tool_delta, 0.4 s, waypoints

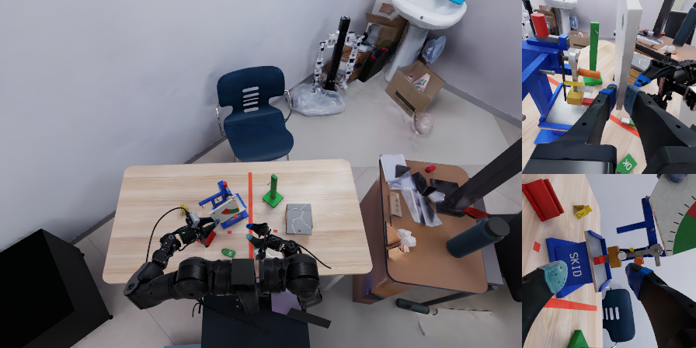R -61 1218 425, -89 9 45, 5 -96 29, 60. L -174 1114 433, 85 12 51, 52 -13 -84, 6. Camera 1368, 0 87 50, 100 0 0

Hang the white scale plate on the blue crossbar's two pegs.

R501500500500501499501 L428440468501485515494
